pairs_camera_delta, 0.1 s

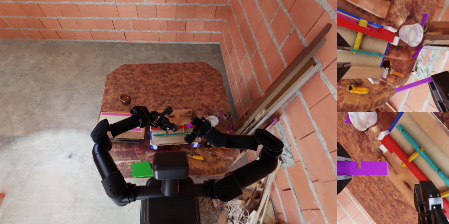R 175 50 1181, -7 -20 98, -79 -59 -18, 20. L 52 116 1264, 78 37 51, 19 63 -75, 18. Camera 1328, -1 -50 -87

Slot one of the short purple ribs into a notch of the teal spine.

R: position x=+0 y=+0 z=+0 grip=-20 | L: position x=+33 y=-24 z=-40 rotation rx=-15.6 ry=+7.5 rz=-9.4 grip=+1
